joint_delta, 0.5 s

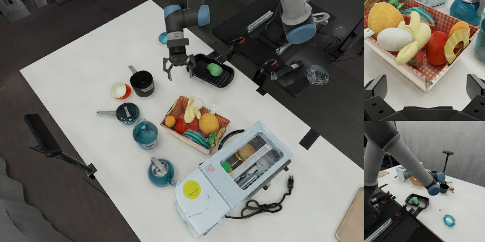R joints -222 -58 112 -131 -36 -105, 612 -102 169, 44 68 -58, 84 -54 0, 85. Camera 1043 380 1018, -30 -33 -89, -74 67 0

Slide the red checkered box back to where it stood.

done
